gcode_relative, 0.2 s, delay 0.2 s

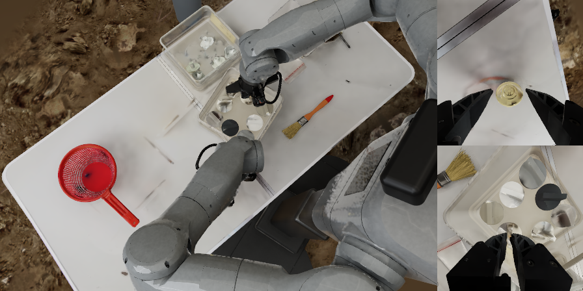R 354 -177 50, -1 1 -100, 66 75 0, 9. L 269 112 26, 5 25 -97, -66 73 16, 65. Camera 204 206 1060, 13 -19 -97, -82 -57 0

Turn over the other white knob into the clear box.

T1 G91 G1 X-0.1 Y0.0 Z-4.7 A0.0 B0.0 C0.0 S0.0
T2 G91 G1 X0.0 Y0.3 Z-0.1 A0.0 B0.0 C0.0 S65.7
